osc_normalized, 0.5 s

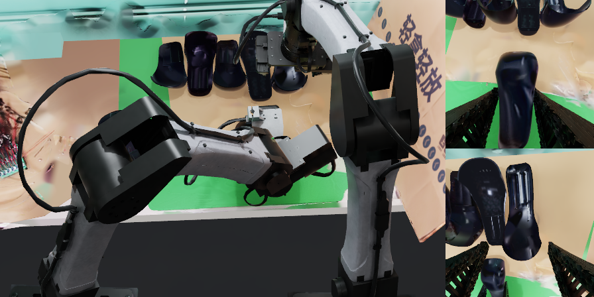R 446 -133 74, 23 5 -97, 4 -100 -4, 93. L 292 -75 22, 67 10 -74, 11 -99 -3, 56. Camera -237 -23 931, 51 1 -86, 3 -100 0

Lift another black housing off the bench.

[0.080, -0.088, 0.115, 0.394, -0.170, -0.317, -0.99, 0.024, 0.072, 0.207, -0.506, 0.119, -0.041, 0.22]
